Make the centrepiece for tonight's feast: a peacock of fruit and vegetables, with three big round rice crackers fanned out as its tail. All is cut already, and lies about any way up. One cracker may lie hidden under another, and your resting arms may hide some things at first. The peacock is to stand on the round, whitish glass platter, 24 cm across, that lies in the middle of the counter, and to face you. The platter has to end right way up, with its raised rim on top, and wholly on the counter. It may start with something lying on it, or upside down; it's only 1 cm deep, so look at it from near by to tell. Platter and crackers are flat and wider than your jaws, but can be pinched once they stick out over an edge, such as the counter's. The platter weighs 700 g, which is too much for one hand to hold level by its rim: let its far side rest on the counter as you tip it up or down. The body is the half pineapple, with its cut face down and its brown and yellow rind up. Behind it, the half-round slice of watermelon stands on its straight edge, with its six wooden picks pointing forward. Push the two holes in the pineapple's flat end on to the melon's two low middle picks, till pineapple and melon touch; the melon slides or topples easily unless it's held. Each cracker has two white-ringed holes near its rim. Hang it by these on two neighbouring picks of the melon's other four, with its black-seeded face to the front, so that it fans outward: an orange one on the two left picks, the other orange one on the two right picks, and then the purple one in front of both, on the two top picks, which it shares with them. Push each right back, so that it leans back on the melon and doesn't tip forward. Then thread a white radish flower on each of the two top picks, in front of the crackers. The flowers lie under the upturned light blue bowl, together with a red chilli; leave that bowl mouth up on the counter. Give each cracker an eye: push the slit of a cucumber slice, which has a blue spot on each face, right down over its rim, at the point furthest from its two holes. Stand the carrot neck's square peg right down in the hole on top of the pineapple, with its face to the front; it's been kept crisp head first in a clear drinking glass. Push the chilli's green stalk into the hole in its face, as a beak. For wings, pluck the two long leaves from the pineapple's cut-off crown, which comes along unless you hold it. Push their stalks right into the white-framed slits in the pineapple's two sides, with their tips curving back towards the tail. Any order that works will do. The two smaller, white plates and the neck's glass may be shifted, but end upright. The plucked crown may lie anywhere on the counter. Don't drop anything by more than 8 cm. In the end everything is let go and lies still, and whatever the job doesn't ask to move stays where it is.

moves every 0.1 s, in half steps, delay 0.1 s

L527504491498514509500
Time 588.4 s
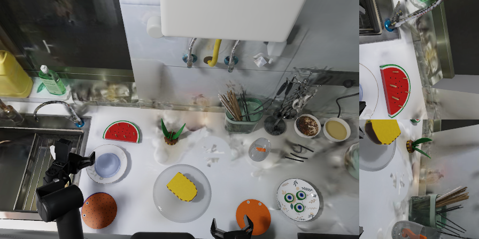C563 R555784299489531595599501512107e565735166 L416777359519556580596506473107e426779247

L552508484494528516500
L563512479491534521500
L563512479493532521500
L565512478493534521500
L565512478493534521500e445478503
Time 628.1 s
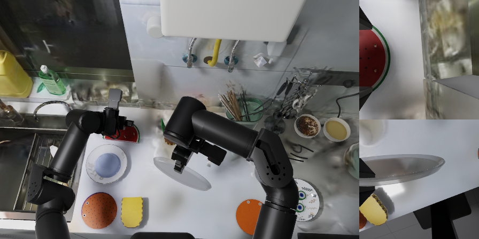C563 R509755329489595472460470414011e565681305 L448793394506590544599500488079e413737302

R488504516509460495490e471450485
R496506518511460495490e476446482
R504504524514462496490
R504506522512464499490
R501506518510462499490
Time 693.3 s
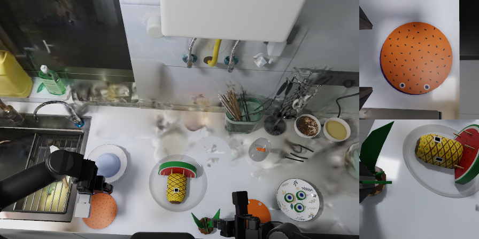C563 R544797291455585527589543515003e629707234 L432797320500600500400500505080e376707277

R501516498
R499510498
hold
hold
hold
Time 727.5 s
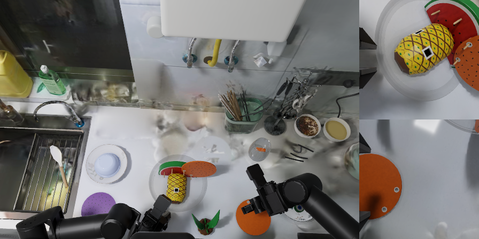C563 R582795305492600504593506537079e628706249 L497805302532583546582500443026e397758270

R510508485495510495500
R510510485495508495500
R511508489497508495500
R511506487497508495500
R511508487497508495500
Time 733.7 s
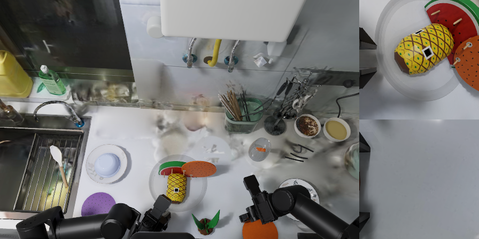C563 R585816299500600500595500531081e627711253 L497805302532583546582500443026e397758270

R493432512
R490442494511492493492
R492470463515486486492
R487484437511486487494
R487490435511486487492
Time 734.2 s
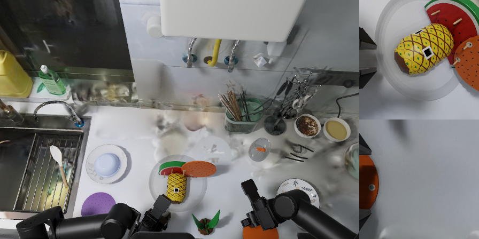C563 R585807293508600505592491537074e628709246 L497805302532583546582500443026e397758270

R488494431513484486493
R488496431511484487495
R487500429511484487493
R487502429513484486494
R486504431509486489500
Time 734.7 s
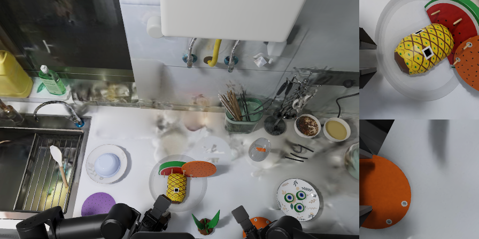C563 R583806277521596520583472548065e629709234 L497805302532583546582500443026e397758270

R484514434512484491491
R482522432514480490492
R482520434507484494494
R480532443510482497488
R479544452515478496489
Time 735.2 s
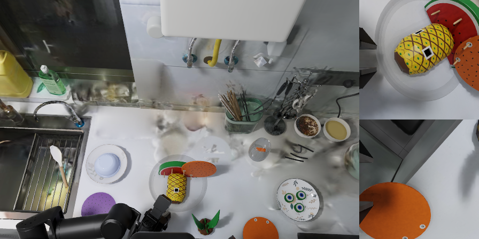C563 R580810263525590537571457556054e629710229 L497805302532583546582500443026e397758270

R482540449506484498493
R486542462510482497485
R489548474521476494486
R493542473523476492491e489558528
R502528479524478489500e488550508
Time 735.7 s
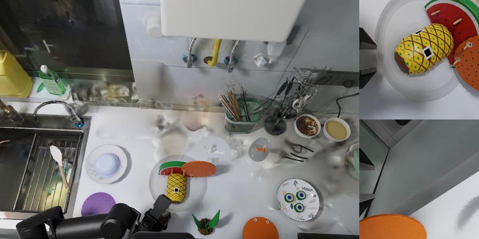C563 R577820255520580556558444560034e628719237 L497805302532583546582500443026e397758270

R507516488525482487500
R509508494525482485500
R510502499527484486500
R515498502529484486500
R518494505528486482500
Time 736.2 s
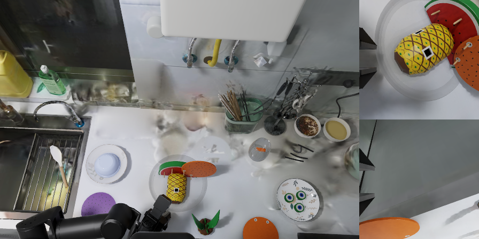C563 R579822254517560578540423551033e625730237 L497805302532583546582500443026e397758270

R524490504528490480500
R524486504528490482500
R526486503528490482500
R526486505528490482500
R526486505528490482500
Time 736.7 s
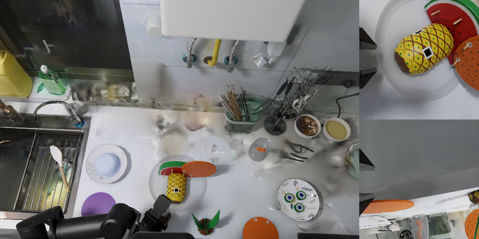C563 R583818257513533593521407530033e623731222 L497805302532583546582500443026e397758270

R527484507528490482500
R527484507528492482500
R527484509530490481500
R527484509530490481500
R511492509518510489500
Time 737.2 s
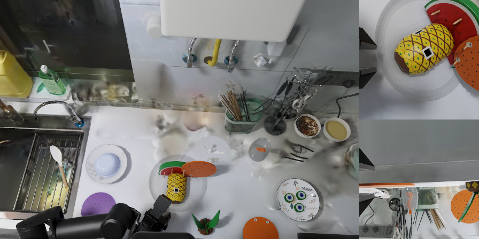C563 R588813259505505600503400505033e618733208 L497805302532583546582500443026e397758270

R492500508505528497500
R476498511502532501500e450526437
R476498513502532501500e442526431
R486496508500532500500
R486496510502526499500
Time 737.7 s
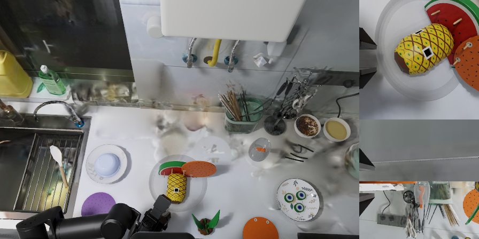C563 R585813260526501596500400501033e608739195 L497805302532583546582500443026e397758270

R488498509502520501500e450520460
R494498510502512501500e459508463
R501498502502514499500
R497498505502516499500
R490498509500516500500
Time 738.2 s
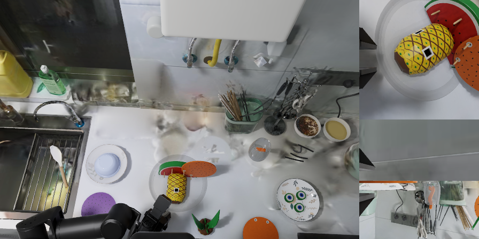C563 R582813261540501592500400501033e597743187 L497805302532583546582500443026e397758270

R491498511502516499500e444514468
R494498508502510501500e455508471
R506502498500506500500
R509500502
R505498503
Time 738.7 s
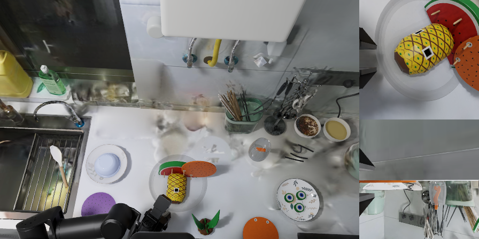C563 R579813262547501588501400500033e589745182 L497805302532583546582500443026e397758270

R505498503
R505498503
R505498503
R505498503
R505498503
R503500503
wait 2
R512500513
R519500524
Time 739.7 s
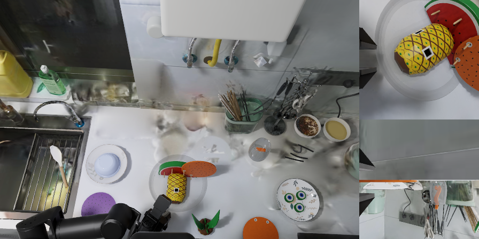C563 R580813262548500588500400500033e589745182 L497805302532583546582500443026e397758270

R522498527
R512498515e492500494
R510498514e487498489
R510502508
R513500511
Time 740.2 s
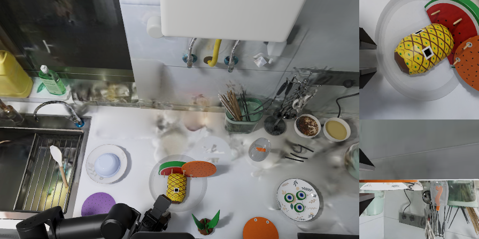C563 R584813267548500588500400500033e589746183 L497805302532583546582500443026e397758270

R511500511
R510500514
R510498514
R507498511
R504498507500500500467e493500496
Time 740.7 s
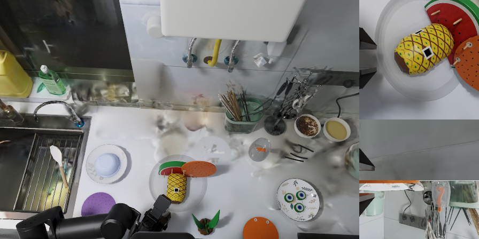C563 R586813269548500588500400500033e590746183 L497805302532583546582500443026e397758270

R501500504500500500467e490500494
R501500498500502500479
hold
hold
hold
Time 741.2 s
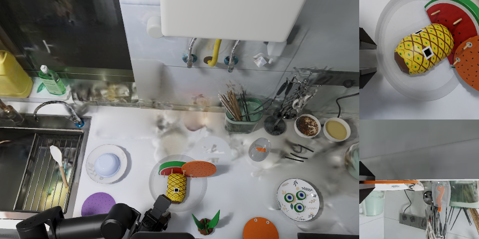C563 R587813270548500588500400500004e590745183 L497805302532583546582500443026e397757270

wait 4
R499470502499498498496 L485488512499510498500
R495440503 L469476523501520498500
R492428502501496498496 L454468537504520501500
R496456499 L469478523502512501500
R482462509498490492496 L468476527504516499500
R465450518498484484496 L461470525501526498500
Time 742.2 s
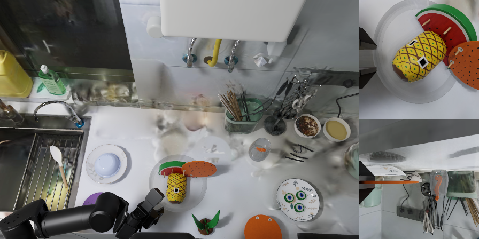C563 R585800271545498589496400500004e594740181 L491800306540582540572498431026e389747272

R461452517498484486496 L452466538504520501500
R459456517496482485496 L457464534504522499505
R454450523497480480496 L457462532504526499505
R460458519498482486496 L461468533504520501500
R456454520498480484496 L463464531504524499500
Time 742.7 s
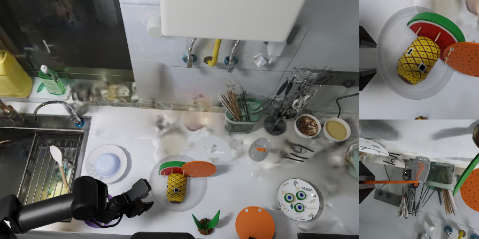C563 R576787276530494595479402501004e601738187 L481792312550581530554497416030e379733271

R447442525498474476496 L458456530501534498500
R439444529498472476496 L459450532504534499500
R441452526495472474496e515486508 L469452529504534499500
R443462526495472474496e506470484 L485454521504534499500
R452470523494476471496 L496454518504534499500
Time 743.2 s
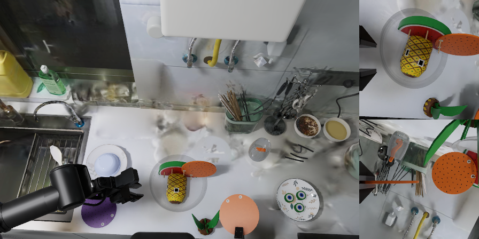C563 R561773283506493600459409496004e609738196 L474781317559580512524497403031e374722269

R451474526497474472496 L509454510503534497500
R451478526497474474496 L518454505503534497500
R450484528498474471497 L524454504501536498500
R448488529498474471497 L527454507501536498500e523514537
R448494529497474474496 L527454509503536497500e527514540
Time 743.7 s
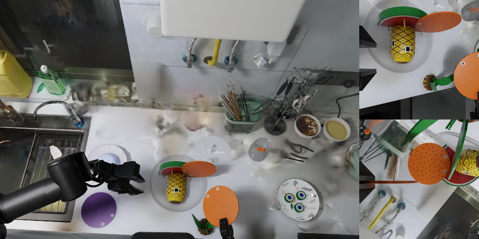C563 R547768290481498598439422487004e614732199 L477769318561579493490498400031e377721274

R450494530499474473497 L531452508503536495500
R450494530499472473496 L531454508501536496500
R450494528499472473497 L531456508501536498500
R452494528499474473496e523484548 L517474508501520498500
R452494528499474473497e519484547 L506492507
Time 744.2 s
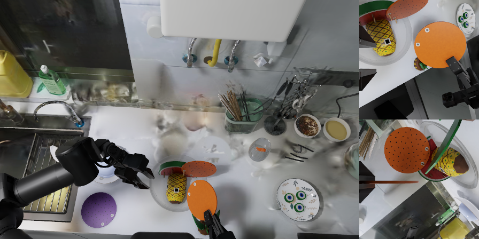C563 R534768296458510590426438473004e622728212 L485758319558577474459500409031e384723285

R453492527499474473497
R455490527501472473496
R455490527501472473496
R457490526501474473496
R459488526501474475497
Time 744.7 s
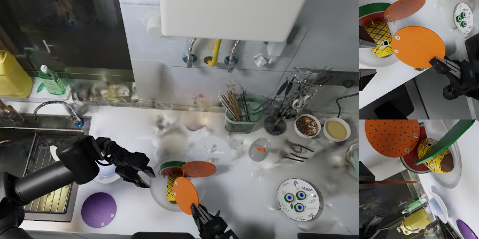C563 R522769302442526577422457456004e626725224 L485757319558577473458500409031e385723286

R463488524501474475497
R467486523501474475496
R471486522501474475496
R482484519504484484497
R486484518505486486496
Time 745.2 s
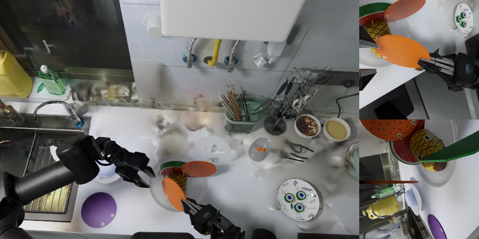C563 R513769306434542562426473439004e624731232 L485757319558577473458500409031e385723286

R484496509499480482496
R487490514502484485496
R490492515502484483496
R490498509501480479496
R491492513502484485496
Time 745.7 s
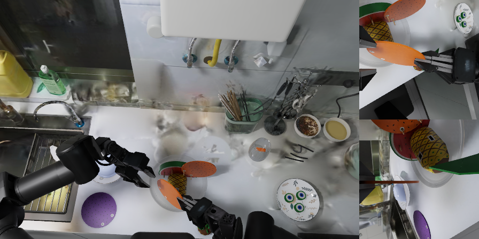C563 R510769307432554550433483428004e620738243 L485757319558577473458500409031e385723286

R492492510502484483496
R494498508500478475496
R494494510499474473497
R495492512499474473497
R495494512501474473496
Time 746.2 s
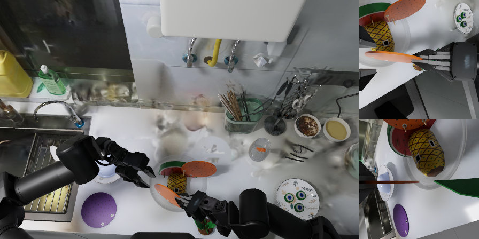C563 R509769307437569535446493416004e613741261 L485757319558577473458500409031e385723286

R494494510501472473496
R496496507500484485496
R498496507e501478518
Re507484504
hold
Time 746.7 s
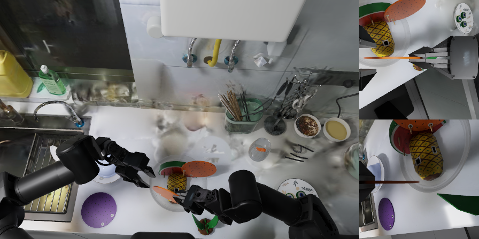C563 R508768309442577526458500409004e607738276 L485757319558577473458500409031e385723286

hold
hold
L513518494
L524532489501500502500
L527534484
L520524488
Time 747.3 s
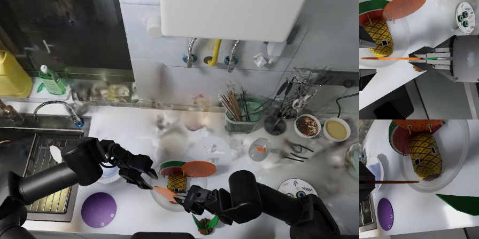C563 R508769309442577526458500409004e608737276 L488761318558577474459500409031e386724287

L514520490
L512518492
L512516492
L511512495
L509510495
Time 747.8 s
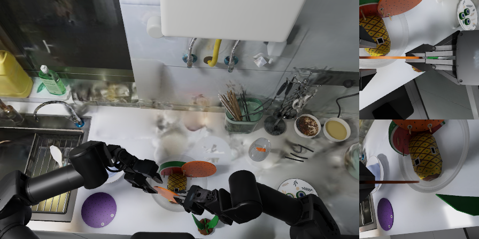C563 R508769309442577526458500409004e608737276 L491766316558577473458500409031e388727288

L507510496
L507510496
L507508496
L505506497
L503502497501500502469
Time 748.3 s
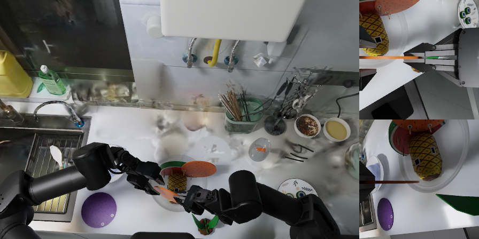C563 R508769309442577526458500409004e608737276 L493768316558577473458500409031e389728288

L502500499501500502469
L502498499502500499481
hold
hold
hold
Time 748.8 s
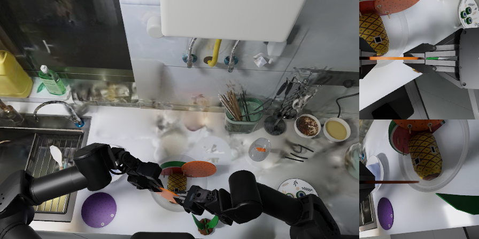C563 R508769308442577526459500409004e608737276 L493769315558577474459500409004e389728289

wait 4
R501500502500500500524
R501500502500500500524
R500500500500500500518
R497500497500500500505
R497500497
R497498495
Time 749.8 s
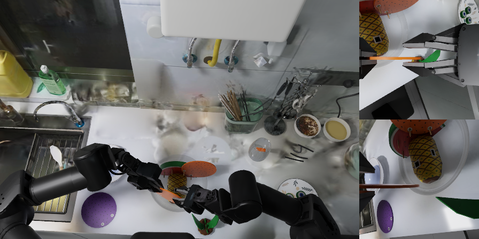C563 R508769309443577528458501409026e608737276 L494768315558577474458500409004e389728289

R498498494
R498500494
R499500496
R499500496
R499500496
R498500494
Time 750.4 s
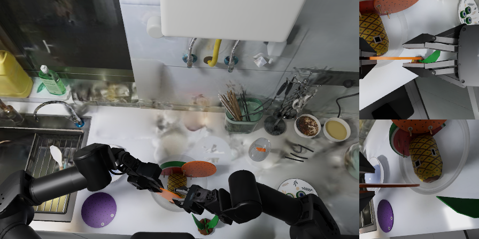C563 R508769309443577527458501409026e608736276 L494768315558577474458500409004e389728288

R498500494
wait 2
R516476490 L491490506502502499497
R533454485502502499500 L482478511506504500497
R538446494506504498500 L479476514509502502497
R520470499e525456493 L489486511521508501497
R505490505e514470498 L496496509532514502497
L499504504534516503497
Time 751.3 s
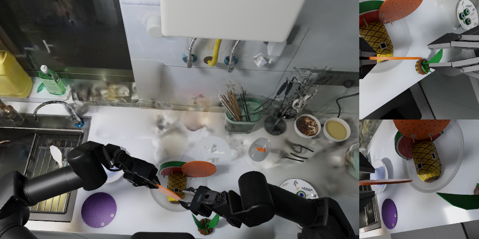C563 R514760306443577528457501410026e614728274 L490765318556580480454510412004e387726287

L499506504534516503497
L499506504534516503497
L501506504534516503497
L501506504534518503497
Re506484498 L499506504534520503497
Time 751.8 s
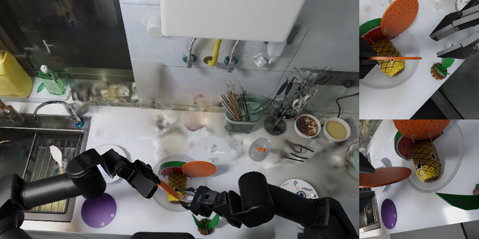C563 R514761306443577528457502410026e614727274 L491765320553585497443533425004e385724285

Re508482498 L499506504532520504497
L499506504532520504497e492506488
L501506504530522502497e492508488
L501508504528522503497
L498508509528524505497
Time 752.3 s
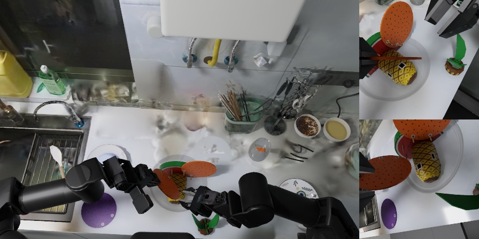C563 R514761306443577528457502410026e615725273 L491766322552584515429552454004e383724282

L498508507528526505497
L499506511526526505497
L498508509524526506497
Re504488499 L499506511522528506497
Re504486499 L499506511521530507497
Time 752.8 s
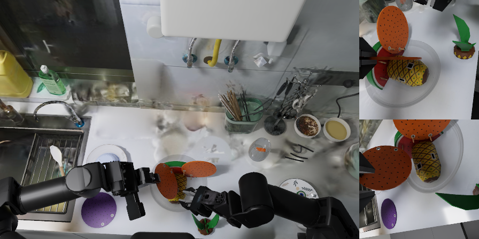C563 R514761306443577528457501410026e615725274 L491768324553582522419557487004e382723282

L501504512519532507497
L501506510517534510497
R487514514513508494500 L501506512515534510497
R473528530524518489500 L501504512511534511497
R459538524522518490500 L501504512509534512497
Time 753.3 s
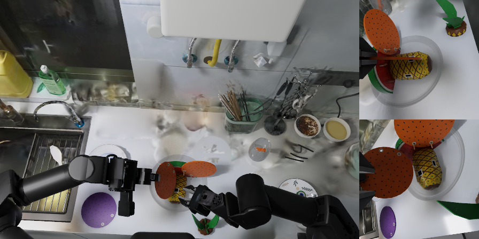C563 R513762310448577538452510413026e613725276 L491769326553583518416549522004e385721287

R457542524522518490500 L501504512508534512497e535498536
R459544526524518489500 L501504512504534515497e540496541
R459546524522518490500 L502502514504534514497
R460544521520516490500 L501500512502530514497
R465538516516514491500 L501502510502524514497
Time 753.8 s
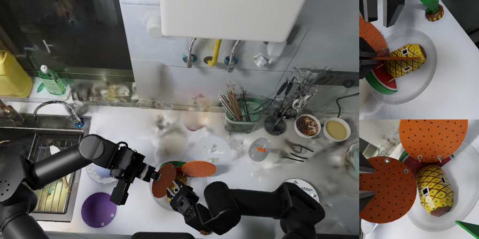C563 R503771319465568564439535429026e599736285 L491771328546589505422538550004e395719297

R474530511513512494500 L502502508501522510497
R485518504505506497500 L501502504502512506497
R493510498 L500504506501516510497
L500506506500530515497
L503504512500534516497
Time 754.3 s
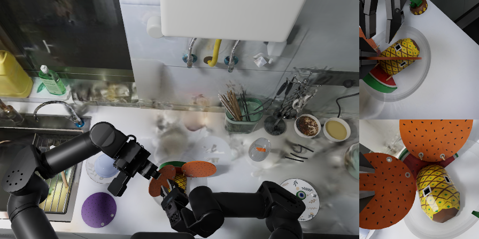C563 R499776321472564572436543437026e590743288 L491771329538593497430531565004e404716304

L501504512500534516497
L501504510502534516497
L503502510502534516497
L505500509500534516497e564438522
L505500511500534516497e556408516
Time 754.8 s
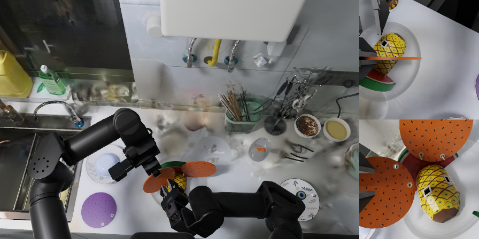C563 R499776321472564572436543437026e590743288 L491773330521597487451522584004e421710312

L493500514504538522497e556410510
L493500512504540524497e560430507
L495502512504540522497e554446502
L496502509503538520497
L496504507503538518497
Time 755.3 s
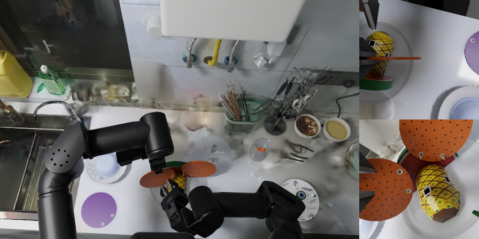C563 R499776321472564572436543437026e590743288 L491773333501599483476517596004e435694314

L496506507503538518497
L492506508501536520497e552442486
Re505490503 L492504508501536520497e552450486
Re505490503 L489500511504520514497
L493502504503506505497
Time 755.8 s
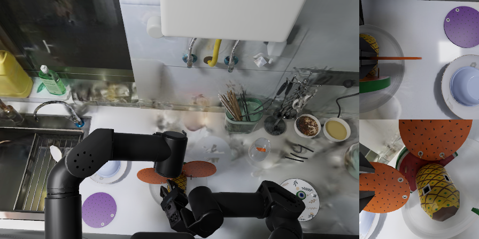C563 R499776321472564571436543436026e590742288 L491774335482597486505515599004e446683311

hold
hold
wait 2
L505504505
L511508511
L514510515
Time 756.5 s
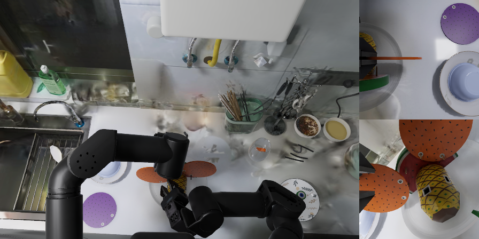C563 R499776321472564572436543437026e591742289 L491775336481597488507514599004e448683311

L512510513
L508506508
L504504507
L500504508e495514505
L499504511e493518506
